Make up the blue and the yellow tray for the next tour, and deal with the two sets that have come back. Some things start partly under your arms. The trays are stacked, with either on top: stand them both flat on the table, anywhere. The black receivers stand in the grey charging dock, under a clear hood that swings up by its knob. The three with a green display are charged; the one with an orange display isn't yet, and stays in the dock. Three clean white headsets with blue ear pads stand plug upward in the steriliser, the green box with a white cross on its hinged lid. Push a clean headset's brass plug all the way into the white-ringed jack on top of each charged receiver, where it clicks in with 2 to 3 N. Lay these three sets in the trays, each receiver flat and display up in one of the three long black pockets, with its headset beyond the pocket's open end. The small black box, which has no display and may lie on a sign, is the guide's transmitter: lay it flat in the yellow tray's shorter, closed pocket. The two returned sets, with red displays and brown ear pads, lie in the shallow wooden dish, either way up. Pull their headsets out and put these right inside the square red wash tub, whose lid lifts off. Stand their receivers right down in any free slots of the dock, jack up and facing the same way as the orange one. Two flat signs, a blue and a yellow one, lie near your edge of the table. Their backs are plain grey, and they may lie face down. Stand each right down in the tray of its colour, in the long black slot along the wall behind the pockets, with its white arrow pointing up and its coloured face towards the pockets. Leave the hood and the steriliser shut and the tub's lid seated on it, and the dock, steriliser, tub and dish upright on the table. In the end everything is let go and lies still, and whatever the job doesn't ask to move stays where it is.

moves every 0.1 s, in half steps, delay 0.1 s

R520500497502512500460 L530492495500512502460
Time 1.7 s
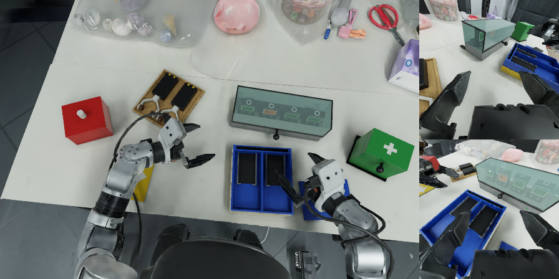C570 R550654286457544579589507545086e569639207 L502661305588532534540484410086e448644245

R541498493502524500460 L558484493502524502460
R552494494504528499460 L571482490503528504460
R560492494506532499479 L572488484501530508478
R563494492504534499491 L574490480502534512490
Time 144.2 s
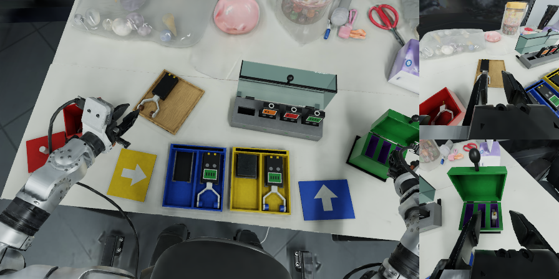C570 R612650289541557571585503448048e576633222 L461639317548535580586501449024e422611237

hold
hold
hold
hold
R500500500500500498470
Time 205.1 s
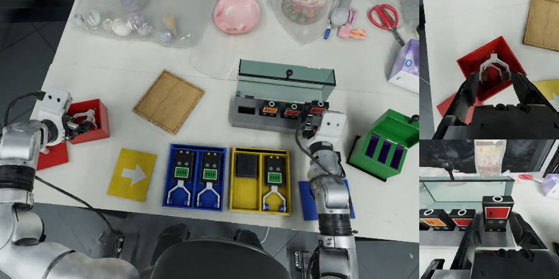C570 R568656322513525596599504485040e563642233 L423660318518580557594503466054e427612249

R503486504
R503486504
R501486504
R502488502
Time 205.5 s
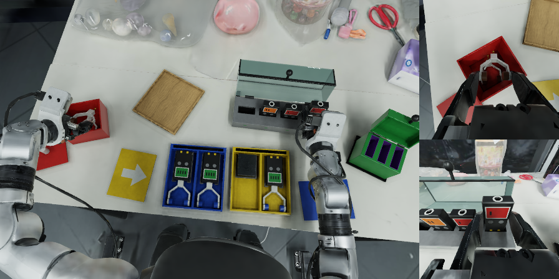C570 R568656323513524596599504486040e563642233 L423660318518580557594503466054e427612249

R502490502
R500492502
R500494502
R500496502
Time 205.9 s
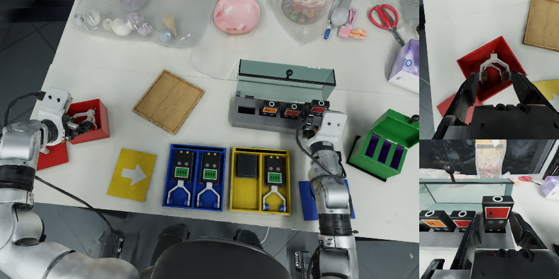C570 R568655323513523596599504486040e563642233 L423660318518580557594503466054e427612249

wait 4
R502506498500502500490
R501512496502504500490
R499516496
R499522496
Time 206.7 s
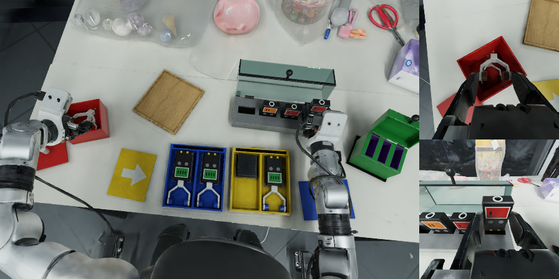C570 R569655323514521597599504485040e562642233 L423660318518580557594503466054e427612249

R498522498
R495522497
R495524497
R495528497
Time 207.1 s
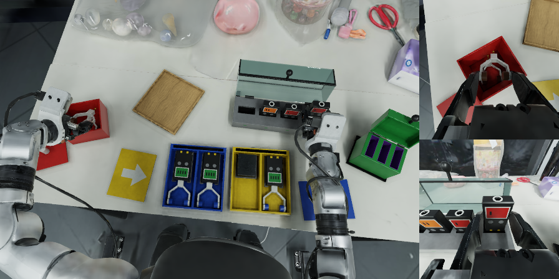C570 R569656323515520597599503484040e562642233 L423660318518580557594503466054e427612249

R493528497
R493534497492500501490
R493538495490500502490
R493544495490498502490
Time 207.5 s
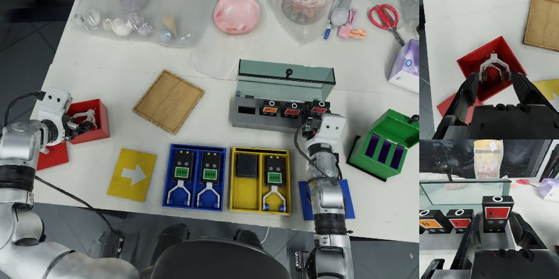C570 R569656324515517597599504484040e561643233 L423660318518580557594503466054e427612249

R493548493490498502490
R493548493488498502490
R492546491486500502490
R492544491484500503490
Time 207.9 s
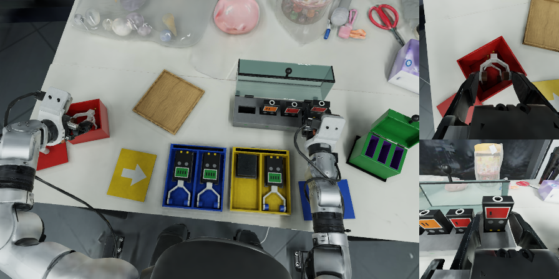C570 R570657324515514598599504484040e560643233 L423660318518580557594503466054e427612249

R492544489484500503490
R492544489484498503490
R490544489484498503490
R492544489484498503490
R492544489484500503490
R492544489484500503490
R492544489484498503490
R492544489484498503490
R492544489484498503490
R492544489484500503490
R500500500500500500490
hold
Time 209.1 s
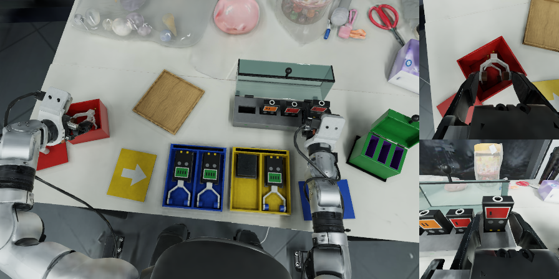C570 R570657324515514598599504484040e560643233 L423660318518580557594503466054e427612249

R500506498
R500506498
R500508498
R498508498
R498508498
R500506498
R498506498
R498506498
R498506498
R498506498
R498506498
R494502499490494502490
R490498502482488501490
R492498501484490503490
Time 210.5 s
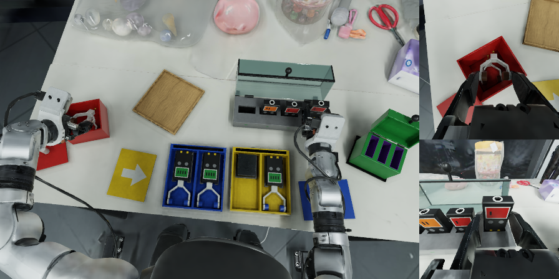C570 R569657324514518597599503486040e561643234 L423660318518580557594503466054e427612249

R494498501492496503490
R496500503
R498502502
R498504502
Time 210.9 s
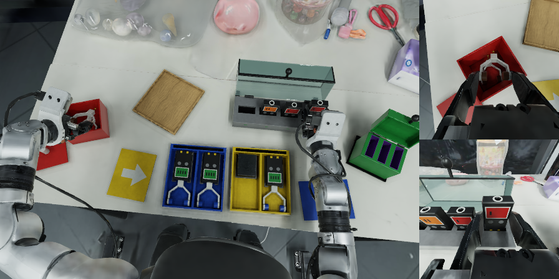C570 R569658324511523597599503488040e562641234 L423660318518580557594503466054e427612249

R498504502
R498506502
R498508502
R498504502
